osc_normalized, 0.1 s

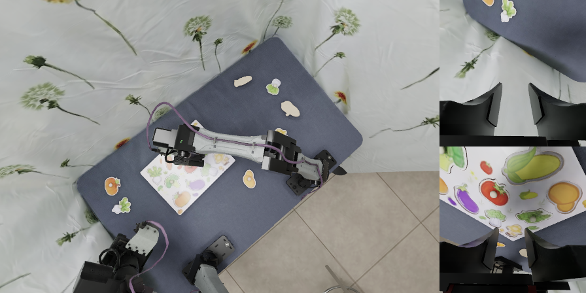R 309 34 64, -5 13 -99, 72 -69 -13, 49. L 210 390 237, 39 14 -91, -86 -31 -41, 49. Camera 211 25 964, 9 -7 -99, -63 -78 0

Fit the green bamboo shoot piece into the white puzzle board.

[-0.026, 0.086, -0.015, 0.032, -0.054, 0.025, -0.15, 0.000, 0.000, 0.000, 0.000, 0.000, 0.000, -0.14]
